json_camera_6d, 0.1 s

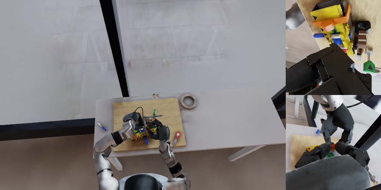R 32 177 1041, -87 -21 45, 27 -96 9, 9, tips -10 68 124, -10 86 122, -47 34 57. L -10 174 1091, 66 52 54, 4 -74 67, 15, tips 23 67 119, 27 89 124, 51 33 44. Camera 1173, -2 -49 -87
{"right": {"position": [0.032, 0.177, 1.041], "rotation": [-0.412, -0.197, -0.890, 0.273, -0.958, 0.086], "gripper": 0.009, "thumb": [-0.010, 0.068, 0.124], "index": [-0.010, 0.086, 0.122], "middle": [-0.047, 0.034, 0.057]}, "left": {"position": [-0.010, 0.174, 1.091], "rotation": [-0.747, 0.428, 0.509, 0.036, -0.738, 0.674], "gripper": 0.015, "thumb": [0.023, 0.067, 0.119], "index": [0.027, 0.089, 0.124], "middle": [0.051, 0.033, 0.044]}}

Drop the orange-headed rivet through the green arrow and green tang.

{"right": {"position": [0.032, 0.177, 1.043], "rotation": [-0.409, -0.194, -0.892, 0.272, -0.958, 0.084], "gripper": 0.000, "thumb": [-0.010, 0.068, 0.124], "index": [-0.010, 0.086, 0.122], "middle": [-0.047, 0.034, 0.057]}, "left": {"position": [-0.010, 0.174, 1.091], "rotation": [-0.747, 0.428, 0.509, 0.037, -0.737, 0.674], "gripper": 0.000, "thumb": [0.023, 0.067, 0.119], "index": [0.027, 0.089, 0.124], "middle": [0.051, 0.033, 0.044]}}
